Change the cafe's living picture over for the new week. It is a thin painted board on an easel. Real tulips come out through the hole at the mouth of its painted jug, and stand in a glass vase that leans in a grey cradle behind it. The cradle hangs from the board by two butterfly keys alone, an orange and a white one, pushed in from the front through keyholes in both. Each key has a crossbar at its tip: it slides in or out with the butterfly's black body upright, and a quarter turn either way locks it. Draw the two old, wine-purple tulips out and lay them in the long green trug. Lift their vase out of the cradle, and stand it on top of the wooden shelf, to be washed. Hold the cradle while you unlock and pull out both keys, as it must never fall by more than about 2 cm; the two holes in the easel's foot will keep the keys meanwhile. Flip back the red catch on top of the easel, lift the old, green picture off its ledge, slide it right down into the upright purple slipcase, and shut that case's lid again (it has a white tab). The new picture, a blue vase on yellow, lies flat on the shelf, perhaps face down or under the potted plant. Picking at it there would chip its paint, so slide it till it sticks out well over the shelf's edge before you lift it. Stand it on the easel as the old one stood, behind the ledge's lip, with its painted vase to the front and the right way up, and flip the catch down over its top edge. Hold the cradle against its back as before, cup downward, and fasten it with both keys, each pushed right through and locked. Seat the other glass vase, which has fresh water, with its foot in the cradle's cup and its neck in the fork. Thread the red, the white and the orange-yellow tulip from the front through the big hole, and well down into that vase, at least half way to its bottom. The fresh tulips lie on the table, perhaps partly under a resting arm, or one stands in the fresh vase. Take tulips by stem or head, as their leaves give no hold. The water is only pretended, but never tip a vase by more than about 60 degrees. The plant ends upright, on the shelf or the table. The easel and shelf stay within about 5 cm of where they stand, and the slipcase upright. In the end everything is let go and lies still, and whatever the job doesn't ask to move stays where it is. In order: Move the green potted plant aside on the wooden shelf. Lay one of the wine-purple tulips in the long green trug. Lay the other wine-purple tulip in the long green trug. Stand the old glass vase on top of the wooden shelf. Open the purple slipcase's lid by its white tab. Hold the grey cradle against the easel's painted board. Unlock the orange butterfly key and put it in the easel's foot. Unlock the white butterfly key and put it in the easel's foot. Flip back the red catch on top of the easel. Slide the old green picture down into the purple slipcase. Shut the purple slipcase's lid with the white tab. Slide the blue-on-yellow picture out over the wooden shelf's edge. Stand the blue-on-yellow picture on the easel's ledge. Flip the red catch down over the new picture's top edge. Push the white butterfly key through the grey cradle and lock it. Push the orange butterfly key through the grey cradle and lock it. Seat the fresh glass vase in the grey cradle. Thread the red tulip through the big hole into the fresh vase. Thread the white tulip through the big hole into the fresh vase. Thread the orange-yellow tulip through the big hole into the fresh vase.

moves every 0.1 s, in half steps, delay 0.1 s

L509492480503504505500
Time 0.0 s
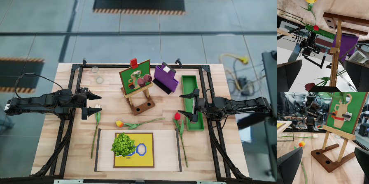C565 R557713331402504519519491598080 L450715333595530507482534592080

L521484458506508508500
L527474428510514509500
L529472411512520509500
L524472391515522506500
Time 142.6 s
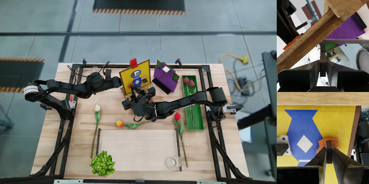C565 R493704352455515588411502454008 L487709368594507532479589541010

R496502509
R497500503
hold
hold
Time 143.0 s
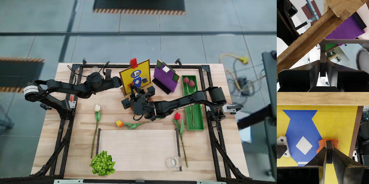C565 R492704353455515588411502454008 L487709368594507532479589541010

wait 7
R501500502489504520492
R499502502480508538492
R500500500469514562492
R501500502462518575492
R501504502458518582492
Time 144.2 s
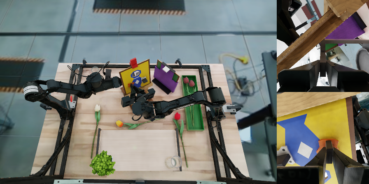C565 R492704353457515589413469463008 L487709368594507532479589541010

R500502500458518582492
R500504500458518582492
R500504500458518582492
R502504501460518576492
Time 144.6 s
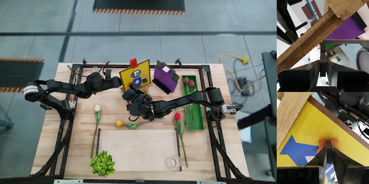C565 R492704353460517590444418490008 L487709368594507532479588542010

R500504500461516572492
R500504500471512555492
R500502500480508538492
R500502500492504516492
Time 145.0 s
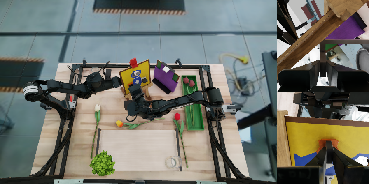C565 R492704353461520590485402516008 L487709368594507532479588542010

R500500500496502507492
hold
hold
hold
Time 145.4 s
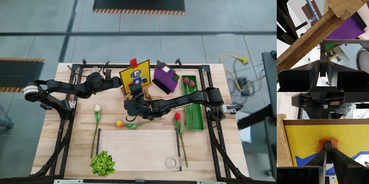C565 R492704353461521590490402519008 L487709368594507532479588542010

R500502500500500500516 L500502500500500500519
R500500500500500500516 L501500498500500500519
R500502500500500500513 L501500498500500500516
hold
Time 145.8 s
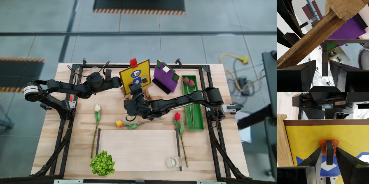C565 R492704354461521590490402519021 L488709368595507532480588542026

hold
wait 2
R509494480 L475500492
R518490461 L451498483
R518490461 L435504479503502503500
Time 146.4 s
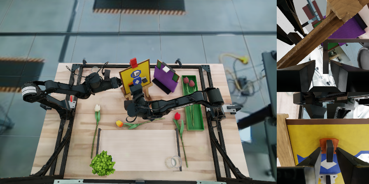C565 R493704351461521590490402519022 L485708367595506532480589542028

R513490472 L434504483507502506500
R515492489498500499500 L424522489519510515540
R517490496496498501500 L416536499531516523540
R529486509491496502500 L398562511535516532536
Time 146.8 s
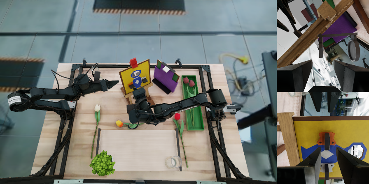C565 R496702346460522589490402520022 L470710364595510528477584550050

R539480518487496503500 L388576518534512538516
R568478534479498509500 L384582524525504539506
R591476548471500515500 L387578529521498538500
R597484571466506526500 L394564533520496534500
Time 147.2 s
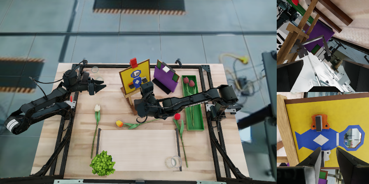C565 R507697351458530586494405531022 L448724368593527525463565566075

R596492583464514536500 L399550538523496533500
R576508596456518549500 L416532544532502529500
R558516604452520558500 L429524550539510527500
R531518603450514564500 L444526558549520525500
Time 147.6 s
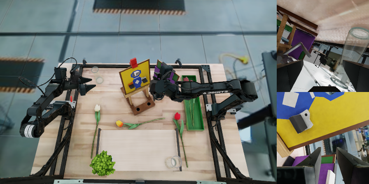C565 R524696369457542580524420555022 L429731376586540532452543577075

R516516597450508564500 L452530564556524525500
R506508580451496562500 L468528554549524519500
R504500565454488558500 L479526542538520514500
R502492542466486545500 L492514523519510507500
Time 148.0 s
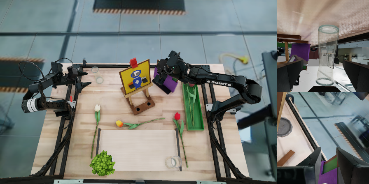C565 R528698388441546566554461575022 L421737386585541532462508592075

R502494525475488531500 L498506508505502503500
R501494511488494513500
R501498504497498505500
hold
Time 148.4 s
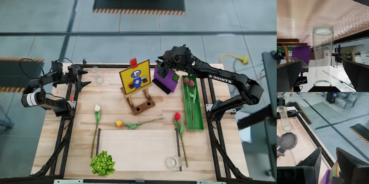C565 R528697393429543555554484582022 L421738388585541532464503593075

hold
hold
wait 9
L521508507502502499500
L542518513
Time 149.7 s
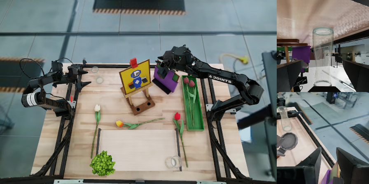C565 R528697393429543555554484582022 L421739388585541532464502593075

L557524519
L557526521
L551522517
L544518515
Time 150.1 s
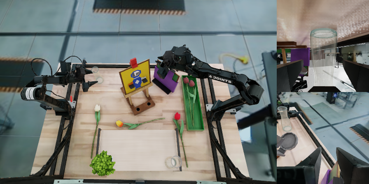C565 R528697393429543555554484582022 L431743392586541531465502594075

L525510508
L508504502
L501502498499500498460
L500502500501500498460
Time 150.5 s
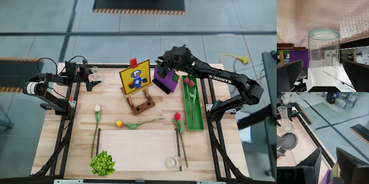C565 R528697393429543555554484582022 L436745393585542531464502593069

L500500500500500500467
L500500500500500500479
L500500500500500500478
L500500500500500500478
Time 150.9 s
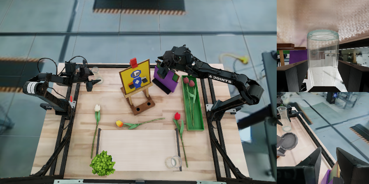C565 R528697393429543555554484582022 L435745393585541531464502593053

hold
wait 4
L500476500
L501452498
L509448498500506500490
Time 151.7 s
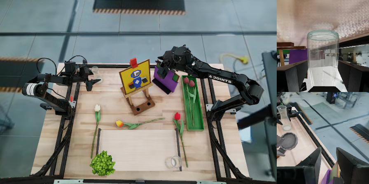C565 R528697393429543555554484582022 L435743393585542532464502593053

L517454498500510500490
L540456496499524504490
L562454491498538506490
L582442486498550508490
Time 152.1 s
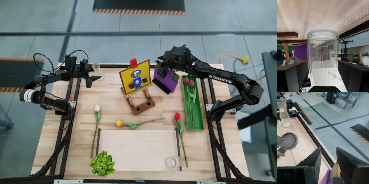C565 R528697393429543555554484582022 L441734393587544521475503597053

L591432482497554510490
L590428478496554509490
L585430476496550509490
L580434477498546508490
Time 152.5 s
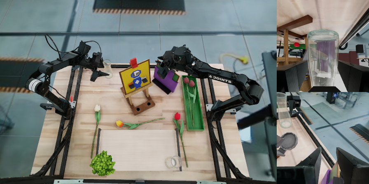C565 R528697393429543555554484582022 L458721389586549488511505599053

L578436479500544506490
L577446481503542503490
L577450483506542500490
L576466487507540496490
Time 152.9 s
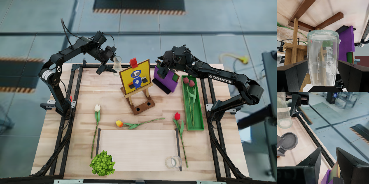C565 R528697393429543555554484582022 L474710386577552463540506591053

L573474488508536492490
L559490488508526494490
L540500490507518496490
L527514484512508501490
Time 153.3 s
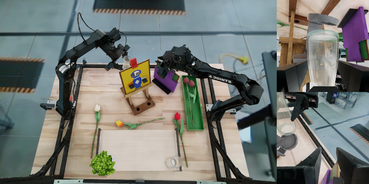C565 R528697393429543555554484582022 L488706383569552449560499580053

L520524480517502506490
L517532475524500510490
L515534473526500513490
L512530478524500512490
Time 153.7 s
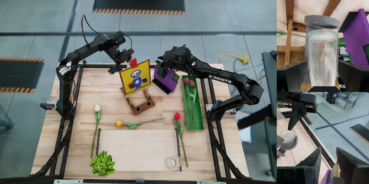C565 R528697393429543555554484582022 L491711379564562455562492578053

L510524486524498510490
L504510493513498505490
hold
hold
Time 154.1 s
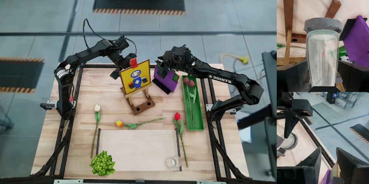C565 R528697393429543555554484582022 L493716376560571463563486576053

hold
hold
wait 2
L499504502504500501490
L498508501507500504490
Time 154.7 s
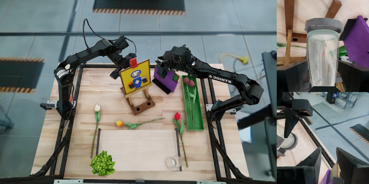C565 R528697393429543555554484582022 L493716376560571463563486576053

L498512501507500504490
L499512504505500503490
L499512504505500503490
L499512502507500504490
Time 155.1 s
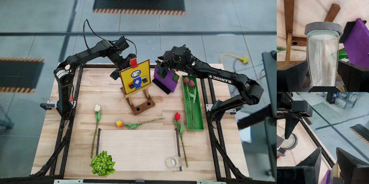C565 R528697393429543555554484582022 L492718377558574466564484576053

L498510501
hold
hold
hold
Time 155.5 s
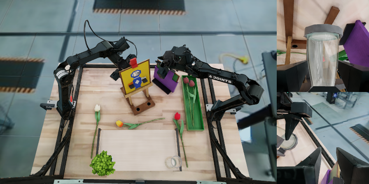C565 R528697393429543555554484582022 L492719377557575468564483575053

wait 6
R497500472490502499500 L502500501500500500518
R497502450479506501500 L500500500500500500518
R500508411465510501500 L485482509500500500515
R506518390454514501500 L469460517
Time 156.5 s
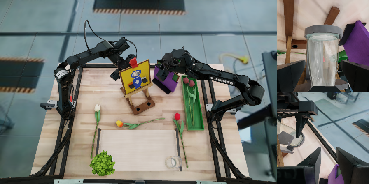C565 R528698385430548553556491582022 L492718377557575468564483575068

R518538381450518495500 L462448521
R528550385449520491500 L460446519
R540562393450522487500 L464460513497492503500
R545574398451522481500 L466474506494486509500
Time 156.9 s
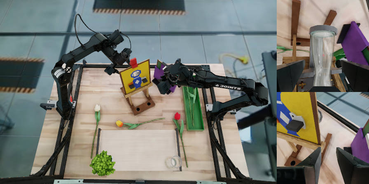C565 R532705362439568542567514573022 L484709381557576468563483575069

R549582405454524478500 L471496491488476515460
R553586408455524474500 L473508483484470521460
R556584413458526472500 L467524469477452531469
R556586413459528469500 L459530458472436536489
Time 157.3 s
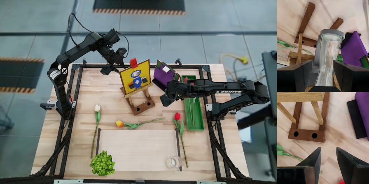C565 R543721343458587527581522554022 L478708379553580472550497587033

R558584410460530465500 L453536451472426538500
R559580406462530463500 L451536448474424537500
R554564413470528465500 L451538444477424533500
R547556421475526469500 L451538442477422531500
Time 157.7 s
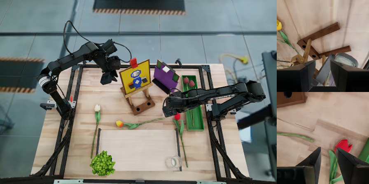C565 R555737325485598509594512531022 L469715369541589481500521598027

R534538441483518477500 L450542439480418530500
R526526457490512483500 L450544437483418527500
R512512478496506491500 L451548436486416523500
R504504493 L453550434488416522500
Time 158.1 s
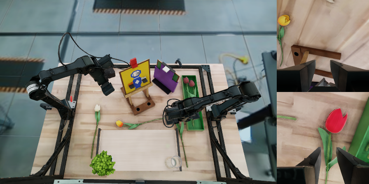C565 R561743315500600500598500519022 L458724357529595491443525578027

L453552434491418520500
L453552434493420519500
L455552433497424518500
L457552433499426518500
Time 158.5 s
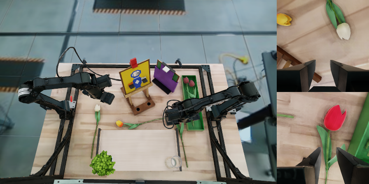C565 R561744314501600500598499518022 L448734344516599500407515534027

L457550435506430516500
L457550433511434515500
L462540449512448511500
L471530461510464509500
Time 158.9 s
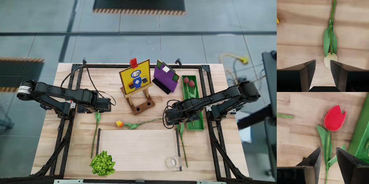C565 R561744314501600500598499518022 L439743331502599512401503488027

L486514482507484506500
L495504495503494503500
hold
hold
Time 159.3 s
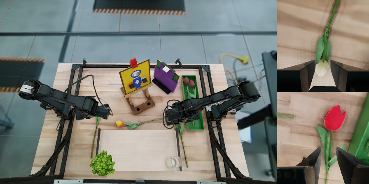C565 R561744314501600500598500518022 L436746327497599516403501477027

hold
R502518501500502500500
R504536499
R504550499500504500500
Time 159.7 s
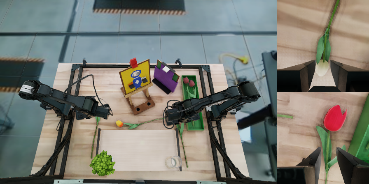C565 R562746314500600500598500518022 L436746327497599516403501478027

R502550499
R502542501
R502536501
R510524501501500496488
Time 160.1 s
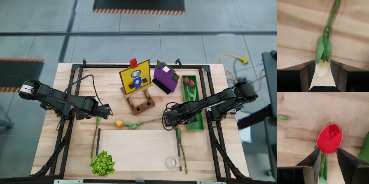C565 R560753314497600499599503517024 L436746327497599516403501478027

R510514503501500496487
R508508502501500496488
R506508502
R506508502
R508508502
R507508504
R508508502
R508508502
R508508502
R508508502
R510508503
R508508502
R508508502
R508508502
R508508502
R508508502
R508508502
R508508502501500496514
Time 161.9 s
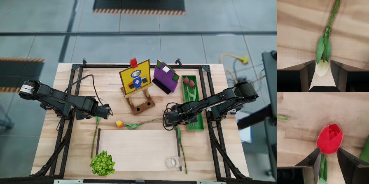C565 R560754313496600499599504517024 L436746327497599516403501478027

R508508502
R506508502501500498496
R498500499499500502488
R502482501500500500492
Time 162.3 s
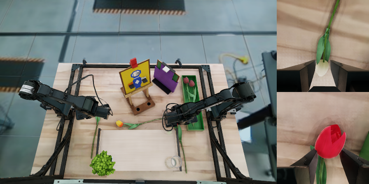C565 R562756314500600500599500517030 L436746327497599516403501478027

R502466501500500500495
R500452500500500500495
R502448501500502500495
R500456500500500500505
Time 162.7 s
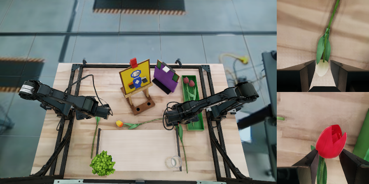C565 R562750314500600500599500516029 L436746327497599516403501478027

R500466500
R500482500
R500494500
hold
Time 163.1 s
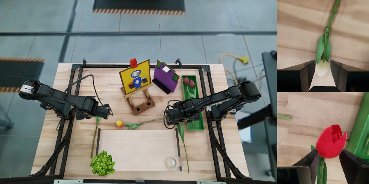C565 R562744314500600500599500516029 L436746327497599516403501478027

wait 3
R497516510
R495532517
R496544524
R495548526
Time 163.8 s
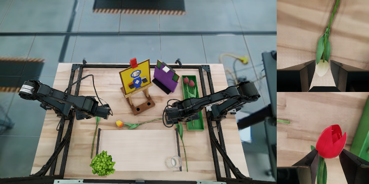C565 R562748316500600500599500516029 L436746327497599516403501478027

R496542524
R496538522
R499522512500500500514
R501508504500500500513
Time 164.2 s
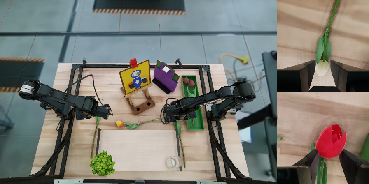C565 R561756321500600500599500516030 L436746327497599516403501478027

R500500500500500500509
hold
hold
hold
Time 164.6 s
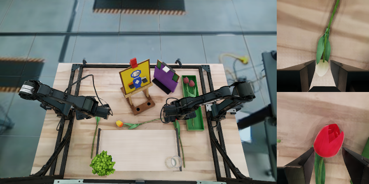C565 R561756321500600500599500516041 L436746327497599516403501478027

R500500484
R498500467
R497500462
R496500466
R497498481
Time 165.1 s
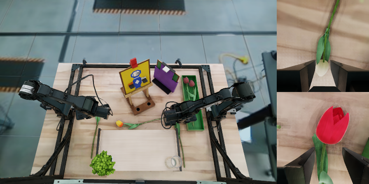C565 R561756315500600500599500516041 L436746327497599516403501478027

R500500494
hold
hold
hold
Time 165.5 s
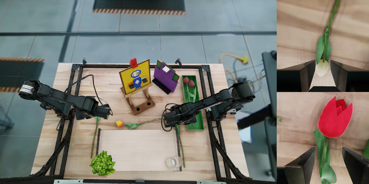C565 R561756314500600500599500516041 L436746327497599516403501478027

R496504499498500499470
R490506499498500499470
R490504497500500500469
R496500499500500500485
